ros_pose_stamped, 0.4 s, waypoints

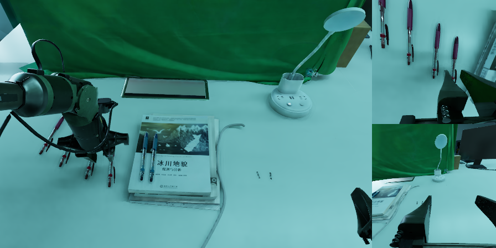R 182 -304 161, 97 -4 -23, -5 -100 -7, 100. L 326 242 47, 12 3 -99, 15 -99 -1, 30. Camera 5 53 518, 68 -2 -73, 2 -100 4
right_pose: {position: {x: 0.1818, y: -0.3037, z: 0.1609}, orientation: {x: -0.783, y: 0.041, z: -0.620, w: 0.010}}
right_gripper: {position: 0.0998}
left_pose: {position: {x: 0.3260, y: 0.2423, z: 0.0467}, orientation: {x: -0.995, y: -0.076, z: -0.063, w: 0.011}}
left_gripper: {position: 0.0304}

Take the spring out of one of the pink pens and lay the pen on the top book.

left_pose: {position: {x: 0.3399, y: 0.2316, z: 0.0032}, orientation: {x: -0.996, y: -0.066, z: -0.066, w: 0.009}}
left_gripper: {position: 0.0262}
